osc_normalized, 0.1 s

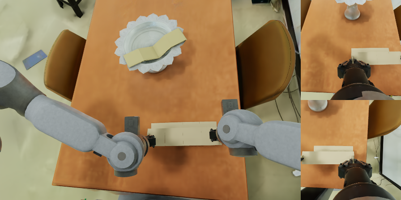R 318 -292 82, 14 1 -99, 6 -100 0, 9. L 301 -22 81, 31 2 -95, 6 -100 0, 9. Camera 159 -186 849, 36 20 -91, 8 -98 -18

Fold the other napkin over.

[0.023, -0.001, -0.003, 0.000, 0.000, 0.000, 1.00, 0.024, -0.001, -0.002, 0.000, 0.000, 0.000, 1.00]
